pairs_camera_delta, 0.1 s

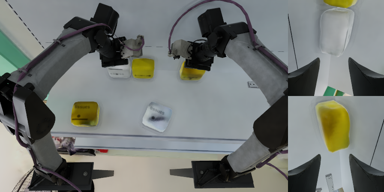R 230 -139 673, -14 7 99, 11 -99 8, 49. L -127 -154 673, 27 6 96, 7 99 -9, 50. Camera 707, 1 -42 -91

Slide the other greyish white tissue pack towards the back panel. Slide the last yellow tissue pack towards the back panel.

R: position x=-42 y=+31 z=-5 rotation rx=-2.6 ry=-1.5 rz=+7.6 grip=+1 | L: position x=-24 y=+41 z=-7 rotation rx=-4.6 ry=-3.7 rz=+1.2
